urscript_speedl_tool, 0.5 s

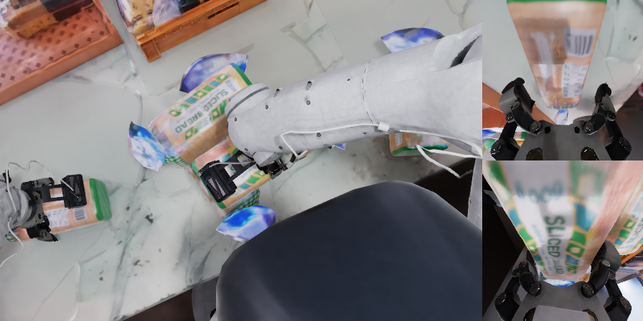R 34 816 156, 0 100 1, -57 -1 82, 112. L -442 959 45, 0 100 1, 25 1 -97, 120. Camera 1072, 0 99 17, 100 0 0

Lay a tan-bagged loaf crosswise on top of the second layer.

speedl(in_tool([0.001, -0.001, 0.105, 0.00, 0.00, 0.00]), a=5) # right
rq_move(84) # right
speedl(in_tool([-0.019, 0.000, 0.075, 0.00, 0.00, 0.00]), a=5) # left
rq_move(0) # left
